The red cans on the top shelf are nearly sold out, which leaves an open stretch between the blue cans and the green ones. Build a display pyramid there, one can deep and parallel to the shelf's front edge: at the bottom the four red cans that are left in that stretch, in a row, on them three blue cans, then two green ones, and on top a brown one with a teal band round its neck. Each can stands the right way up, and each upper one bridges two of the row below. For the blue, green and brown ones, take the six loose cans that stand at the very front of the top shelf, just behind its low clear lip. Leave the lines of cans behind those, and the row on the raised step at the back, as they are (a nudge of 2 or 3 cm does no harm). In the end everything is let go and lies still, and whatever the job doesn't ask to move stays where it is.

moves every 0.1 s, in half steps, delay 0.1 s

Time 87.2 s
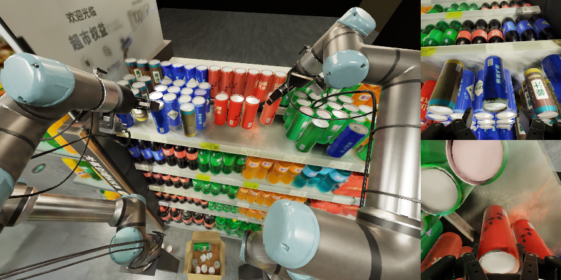C548 R564595388472591531426501433058 L448585364517567572403500524073

R464508468500486500490
R468510472500486500490
R471510474500488500490
R477512479500490500490
R483512483500492500490
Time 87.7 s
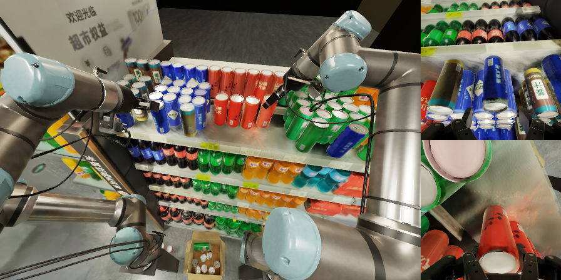C548 R559596384470591529431500428058 L448585364517567572403500524073

R487512489
R492510492
R496506496500498500516
R498504498500498500516
R498502498502500500516
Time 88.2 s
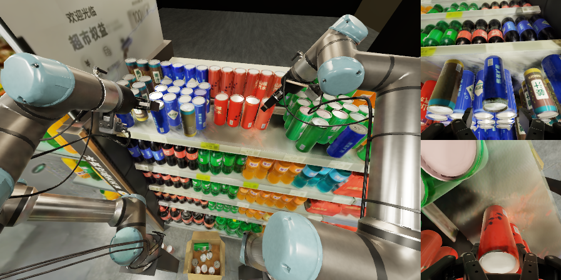C548 R558598383469591528433500426058 L448585364517567572403500524073

R498500498502500500516
R500492496502500500515
R502484494
R508464492
R513446487
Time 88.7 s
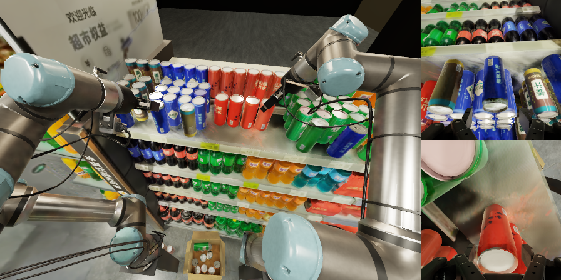C548 R557597382469591529433501426073 L448585364517567572403500524073

R517434487
R519426485
R515442489
R512460491
R508478496
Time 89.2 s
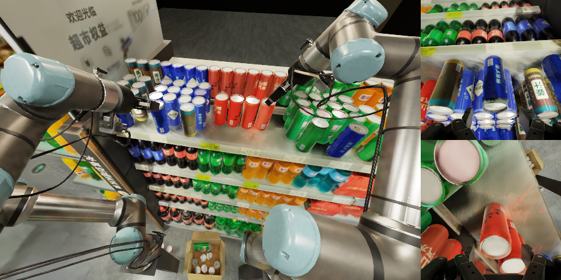C548 R560588380470591529433501426073 L448585364517567572403500524073

R504490498
R502496500
hold
hold
hold
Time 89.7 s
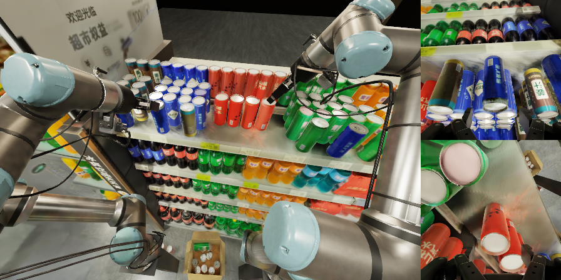C548 R560586380469591529433501426073 L448585364517567572403500524073

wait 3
R512500499500504500500
R546496492500518502500
R593492481502538502500
R646488462506560504500
R691484442510582503500
R724486416512600503500
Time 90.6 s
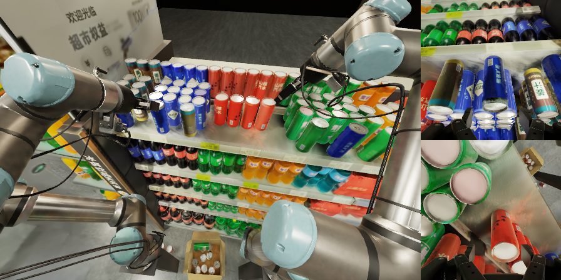C548 R573585378474590534421501438073 L448585364517567572403500524073

R739490393514614503500
R683494410512592503500
R677498394512596503500
R666504385514596503500
R662508375514600501500
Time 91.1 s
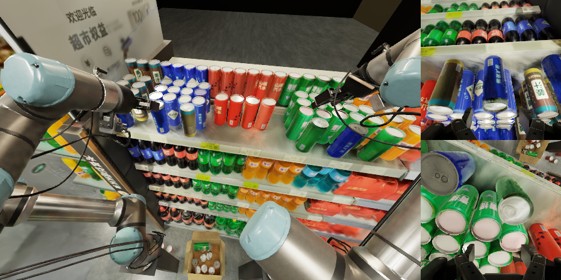C548 R604584364495587549401502486073 L448585364517567572403500524073

R647512374514598501500
R622514385514586499500
R587512411510566499500
R555508441508544500500
R530506466504526500500
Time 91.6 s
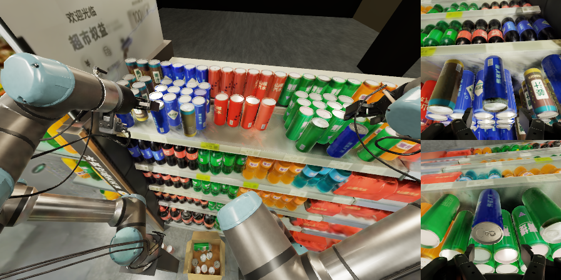C548 R623585347517584552405501530073 L448585364517567572403500524073

R515502483502514500500
R506502492502506500500
R502500496
hold
hold
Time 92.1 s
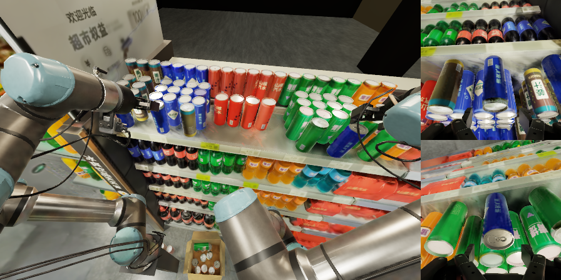C548 R625586345520583552407500536073 L448585364517567572403500524073

hold
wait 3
R500508502502496500500
R500514504504494498500
R500524506508490498500
R500530508512486495500
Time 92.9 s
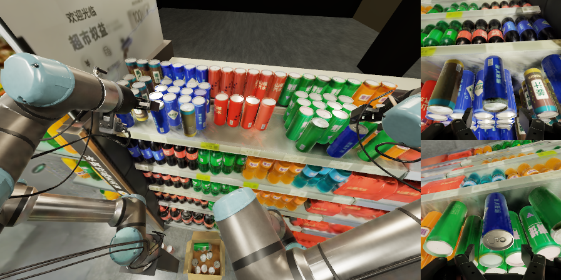C548 R625587345519582553406500534073 L448585364517567572403500524073

R500534508514484495500
R500538508516484495500
R500540508514486495500
R500540508514486495500
R500538508512490497500
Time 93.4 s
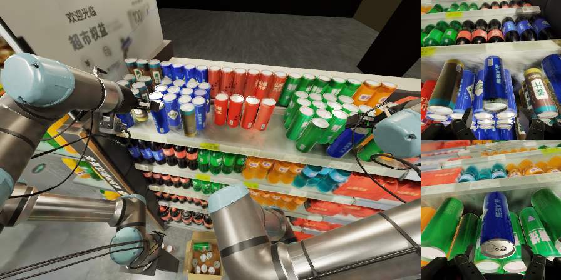C548 R625592346517578560404500526073 L448585364517567572403500524073

R500534508510492497500
R500530506508494498500
R500524504506496498500
R500518504
R500514502
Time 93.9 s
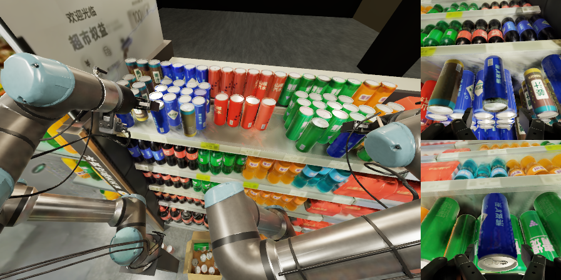C548 R625597347515575564403500523073 L448585364517567572403500524073

R500508502500500500460
R502504500500500500460
R502502500500500500460
hold
R500502500500500500460
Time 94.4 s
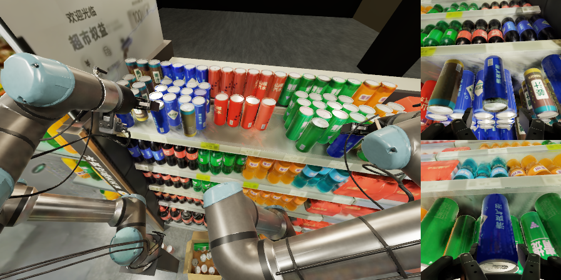C548 R625598347515575565403501522057 L448585364517567572403500524073

R500502500500500500460
R500502500500500500460
R500502500500500500460
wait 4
R500486498
R500468498
R494438498
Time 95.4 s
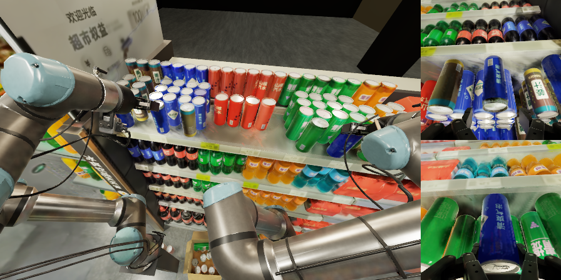C548 R625597347515575565402501522057 L448585364517567572403500524073

R492412498
R478386497
R468366496
R452356499500504500490
R442350501
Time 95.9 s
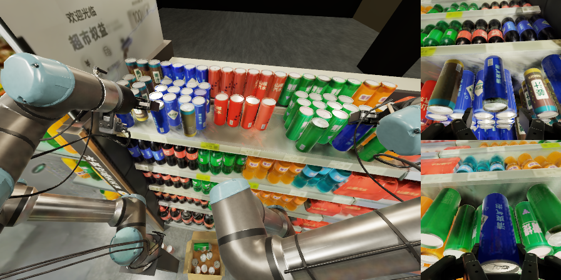C548 R623584347515575565403501522057 L448585364517567572403500524073

R440360509500506500490
R445370517500508500490
R457396522500508500490
R469416524500508500490
R481442519
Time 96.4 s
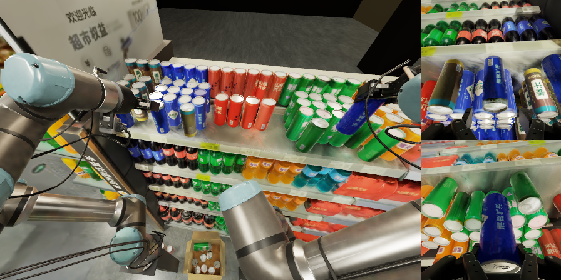C548 R614563349518575564403501526057 L448585364517567572403500524073

R489464515
R494480508
R498488504
R500494502
R500496502
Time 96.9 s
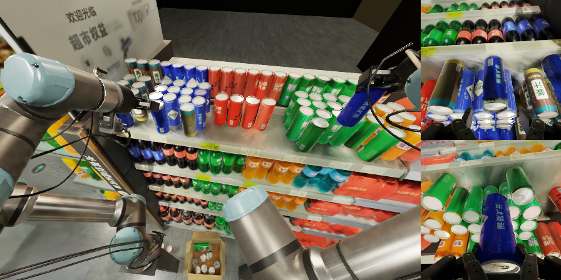C548 R612559350519575564404501527057 L448585364517567572403500524073

hold
hold
hold
hold
hold
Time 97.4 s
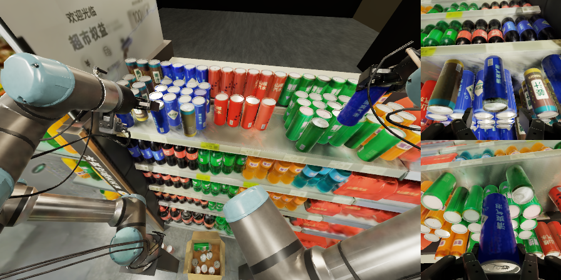C548 R613558351519575564404501527057 L448585364517567572403500524073

R494500504500496500490
R481496519500488500490
R456494542500474500490
R426490570500458500490
R393486594500442500490
R358486614500430500490
R322488624500420500490
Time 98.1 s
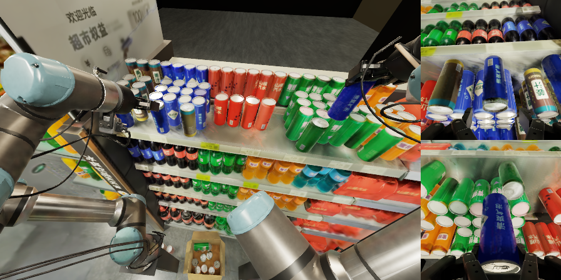C548 R603557360506575566400501509057 L448585364517567572403500524073

R292490623500416500490
R270494617500414500490
R261498601500418500490
R268502581500424500490
R293504559500436500490
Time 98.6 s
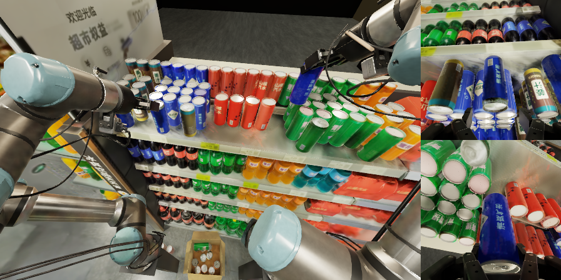C548 R575556376481575563405501470057 L448585364517567572403500524073

R338504539500452500490
R391502522500468500490
R435502512500482500490
R466500506500490500490
R484500503
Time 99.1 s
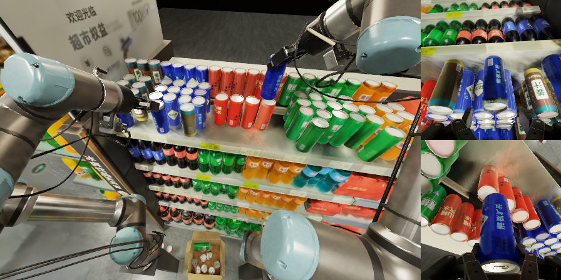C548 R553556382466575557414501448057 L448585364517567572403500524073

R492500500
hold
hold
hold
hold
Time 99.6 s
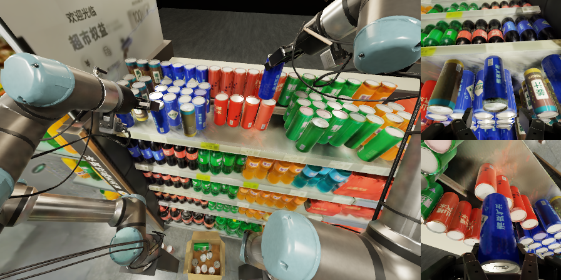C548 R551556382465575556415501447057 L448585364517567572403500524073

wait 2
R498504504
R494508508
R493516512
R491520515
R491524515
R493524510
R494522506
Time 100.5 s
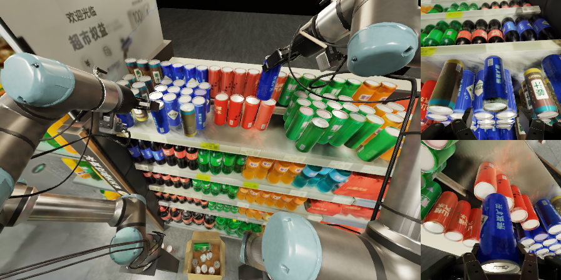C548 R550559384465575556415500447057 L448585364517567572403500524073

R496520504
R498514502
R498512500
R500508500500500500516
R500504498500500500516
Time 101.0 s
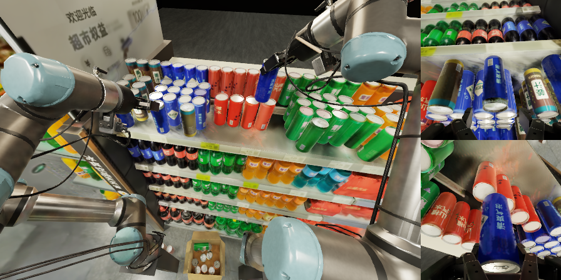C548 R549562385465575556415500447057 L448585364517567572403500524073

R500502498500500500516
R500500500500500500516
R500500500500500500516
hold
hold
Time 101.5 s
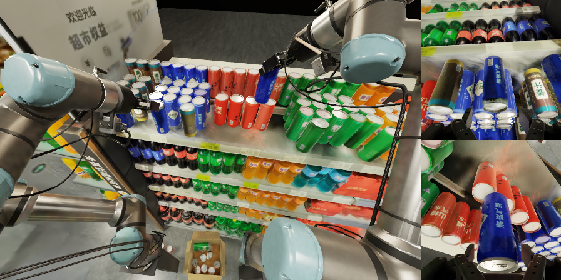C548 R549562385465575556415500447073 L448585364517567572403500524073

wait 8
R504496496
R505492490
R513480479
R518470469
R527454452
R535442440
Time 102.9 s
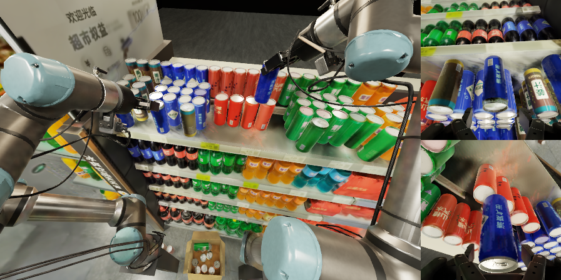C548 R551560382465575556415500447073 L448585364517567572403500524073

R537440436
R535442438
R526456455
R516472469
R509484483
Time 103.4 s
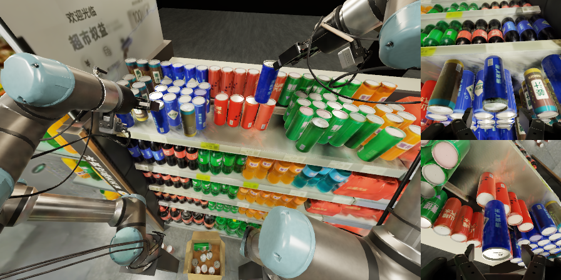C548 R556552374465575556415500447073 L448585364517567572403500524073

R504492492
R502496496
hold
hold
hold
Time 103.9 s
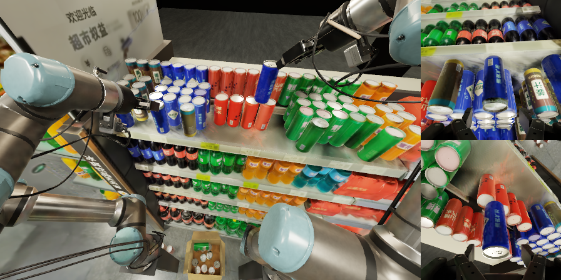C548 R557551373465575556415500447073 L448585364517567572403500524073

hold
R506504498500504500500
R522520493496516498500
R549542481492534498500
R578568468486554497500
R606592454482574497500
R629614439482592497500
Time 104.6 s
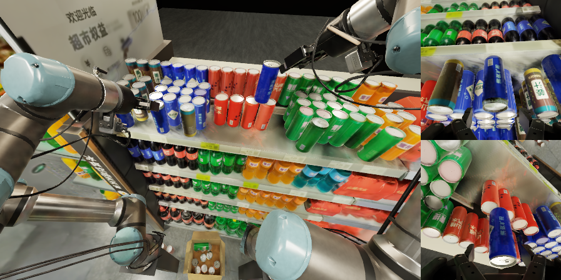C548 R562555371472577557410499457073 L448585364517567572403500524073

R644628426484604497500
R650636416488610497500
R645636410494610496500
R633628411498604496500
R614610420502590496500
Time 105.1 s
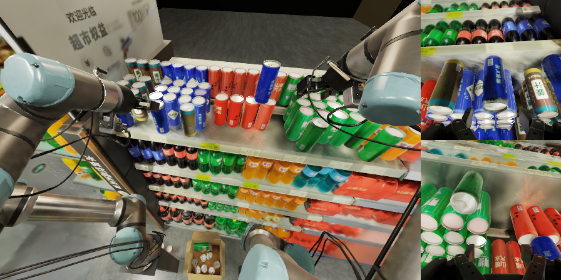C548 R584576359508582556401500514073 L448585364517567572403500524073

R585584437502568498500
R556556457502546498500
R533532474502526500500
R517518485502514500500
R508508494502506500500
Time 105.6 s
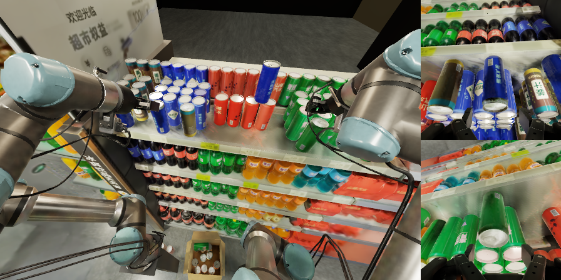C548 R595586352524582553409500541073 L448585364517567572403500524073

R504504496
hold
hold
hold
hold
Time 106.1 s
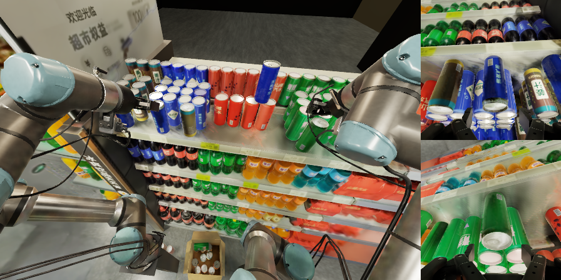C548 R595586351525581553409500542073 L448585364517567572403500524073

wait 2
L500506504
L501510510500498500500
L503518518
L503524524500494500500
L503530528500494500500
L504532530500494500500
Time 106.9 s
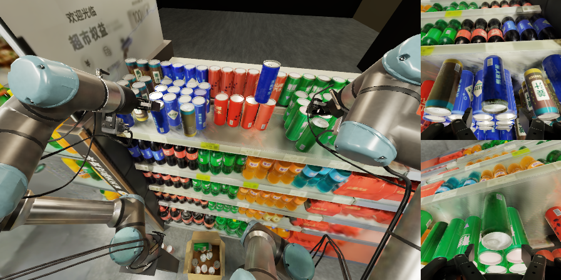C548 R595586351525581553409500542073 L449587366516567572403500522073

L504534530500494500500
L504534530500494500500
L504534530
L504534530500494500500
L504534530
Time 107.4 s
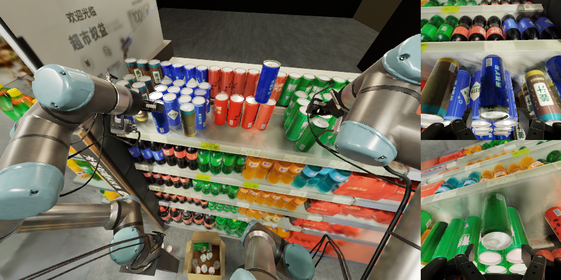C548 R595586351525581553409500542073 L449591370514567573402500520073

L504536530
L503534528
L503532524
L503528520
L503524516
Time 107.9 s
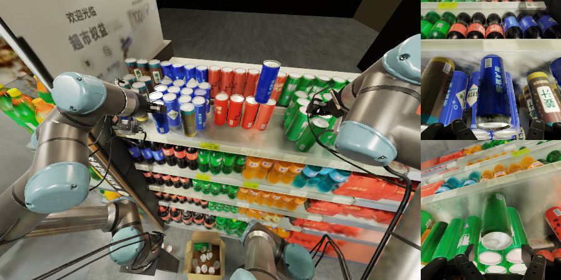C548 R595586351525581553409500542073 L449596375513567573402500518073

L503518512
L501514510
L500510506500498500460
L500506504500498500460
L500504502500498500460
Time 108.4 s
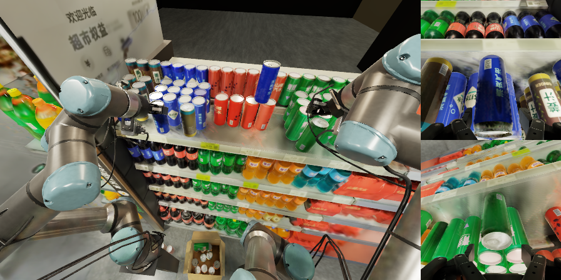C548 R595586351525581553409500542073 L450599376513567573402500518073

hold
L500502502500500500460
L502502500500500500460
L502502500500500500460
L502502500500500500460
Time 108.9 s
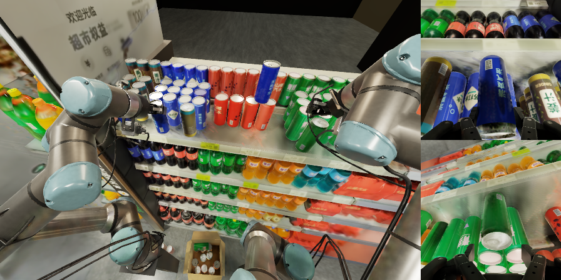C548 R595586351525581553409500542073 L450599376513567573401500517057

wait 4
L500482500
L500464498
L500430498498502500490
L500396496500504500490
L500364492500510500490
L499340490500516500490
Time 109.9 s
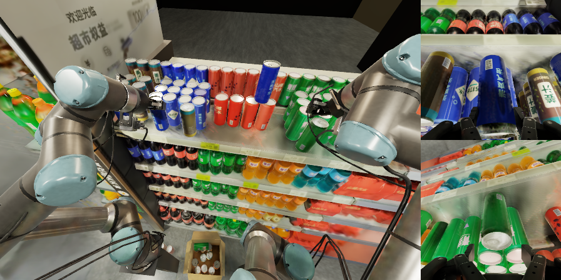C548 R595586351525581553409500542073 L450592376513567573402500518057

L507324490500526500490
L506360492500522500490
L514356493500530500490
L532356506500540500490
L551346517500550498490
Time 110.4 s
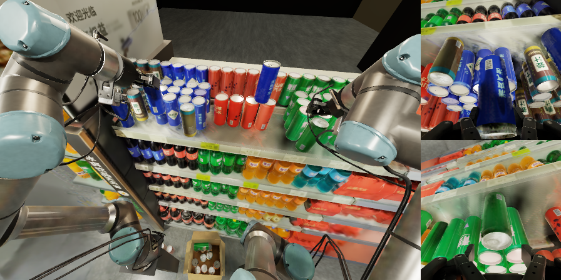C548 R595586351525581553409500542073 L451568375522568570405499530057

L566356533500552498490
L574370544502550498490
L568396544502540498490
L560418543502532498490
L542446530502522500490
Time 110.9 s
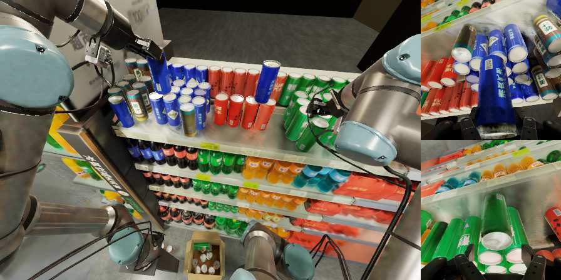C548 R595586351525581553409500542073 L462549380538568563415500552057

L525466519502514500490
L513480509502508500490
L506488504
L502492500
L500494500
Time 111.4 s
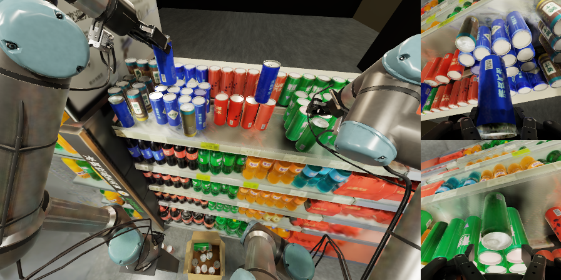C548 R595586351525581553409500542073 L465545383542567561418500557057

L498494498
L498496498
hold
hold
hold
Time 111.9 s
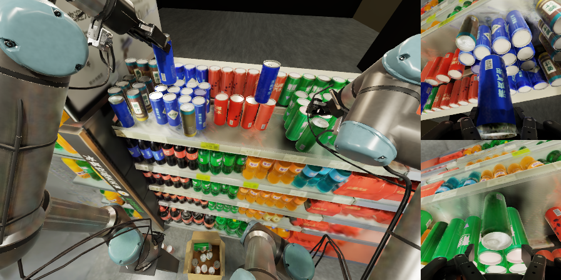C548 R595586351525581553409500542073 L465544383542567561418500557057

hold
L541504510500508500490
L644518528498532500490
L780538539498560500490
L762536534498558500490
L710530523500546500490
L765544508500558500490
L704536503500544500490
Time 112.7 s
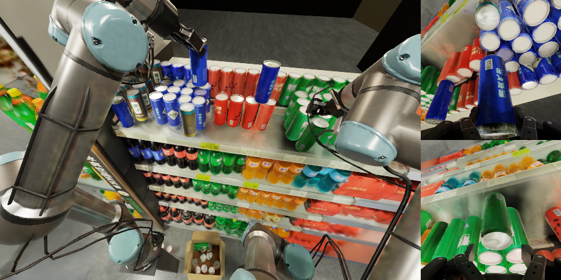C548 R595586351525581553409500542073 L497549387556568548435500576057

L766552488500558500490
L706542487500544500490
L693542480502542498490
L633530483502528498490
L587520487500518498490
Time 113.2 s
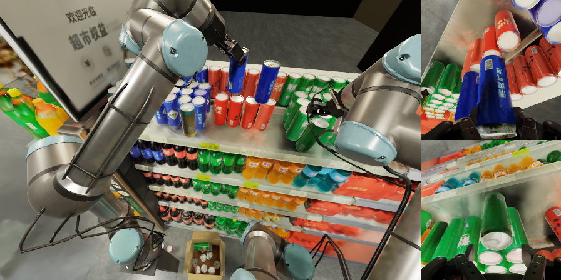C548 R595586351525581553409500542073 L529555386566567533455500589057

L550512493500510500490
L526506497
L514504499
L508502500
L504502500
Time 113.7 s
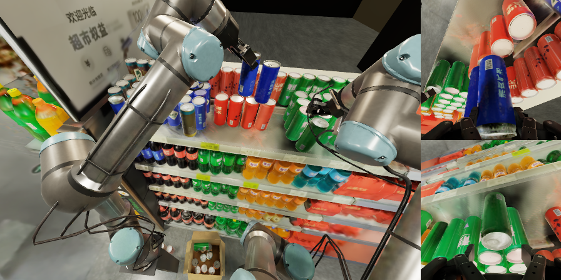C548 R595586351525581553409500542073 L535556385567567531459500591057

L502502500
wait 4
L500506504
L502510508
L505520512
L505524514
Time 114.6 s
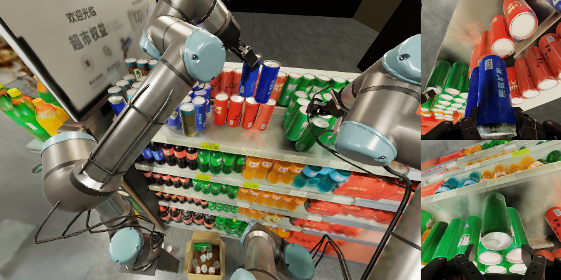C548 R595586351525581553409500542073 L536557385567567530459500591057

L503526514
L503526510
L500522508
L500520504
L498516502
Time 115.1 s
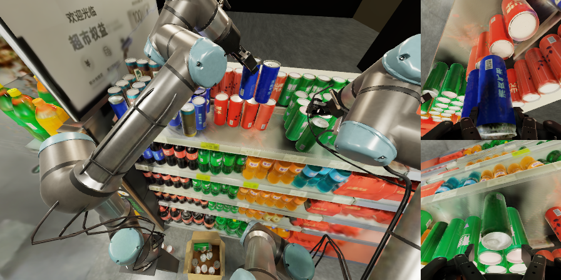C548 R595586351525581553409500542073 L536561387567568530459500591057

L498512502
L498508500500500498516
L498504500500500498516
L498500500500500498516
L498500500500500500516
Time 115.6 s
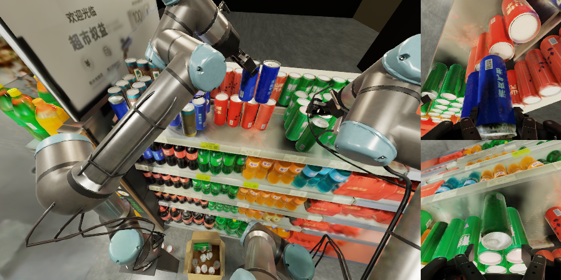C548 R595586351525581553409500542073 L536563387568567530459500591057

L498500502500500500515
hold
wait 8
L496496496
L490490495
L473474487
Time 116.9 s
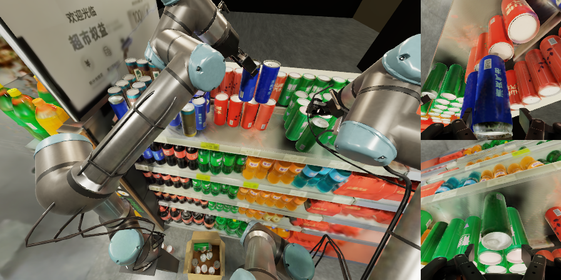C548 R595586351525581553409500542073 L536563387568567530459500591073

L459460480
L447448475
L440440473
L453452479
L467466484
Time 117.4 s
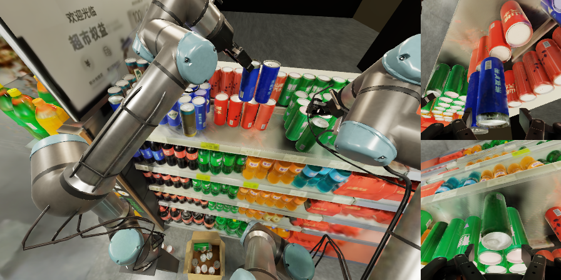C548 R595586351525581553409500542073 L530557384568567530459500591073

L479480491
L490488495
L494494496
L496496498
L496498498
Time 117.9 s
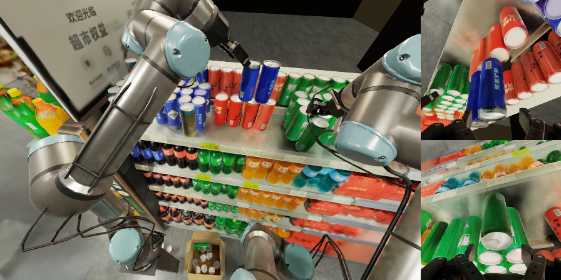C548 R595586351525581553409500542073 L527554383568567530459500591073

hold
hold
hold
hold
hold
hold
